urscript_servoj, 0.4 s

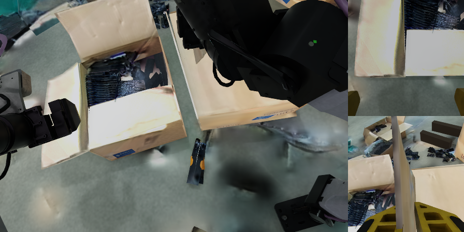R joints 40 77 94 -45 36 27, 340 -72 413, 92 1 -39, -5 -99 -16, 7. L joints 12 77 99 -83 7 10, 277 271 318, 50 -1 -87, 1 -100 1, 94. Camera 12 -3 720, 44 6 -90, -25 -95 -19
servoj([0.6929, 1.3464, 1.6340, -0.7841, 0.6226, 0.4722]) # right
rq_move(235) # right
servoj([0.2151, 1.3381, 1.7194, -1.4406, 0.1162, 0.1773]) # left
rq_move(0) # left

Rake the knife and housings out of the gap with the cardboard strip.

servoj([0.3439, 1.1698, 1.4076, -0.6020, 0.1499, 0.5243]) # right
rq_move(254) # right
